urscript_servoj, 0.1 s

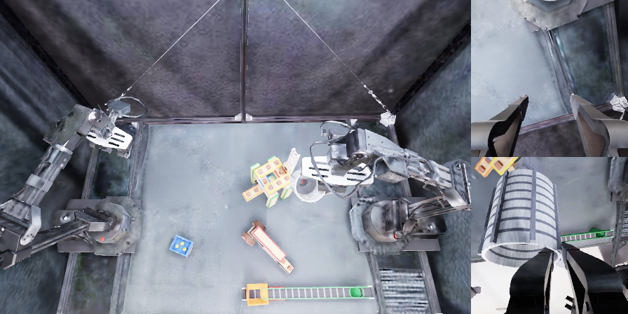R joints -9 -11 -15 5 114 91, 23 -189 364, -7 2 -100, -13 -99 -2, 5. L joints 69 -29 27 0 91 -2, 187 400 235, 0 0 -100, 34 94 0, 55. Camera -188 18 1056, 40 2 -92, 0 -100 -2
servoj([-0.1608, -0.1890, -0.2574, 0.0840, 1.9850, 1.5919]) # right
rq_move(233) # right
servoj([1.1973, -0.5011, 0.4740, 0.0020, 1.5966, -0.0335]) # left
rq_move(20) # left

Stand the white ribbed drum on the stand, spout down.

servoj([-0.3593, -0.1340, -0.2532, 0.2798, 1.9674, 1.5119]) # right
rq_move(255) # right
rq_move(17) # left
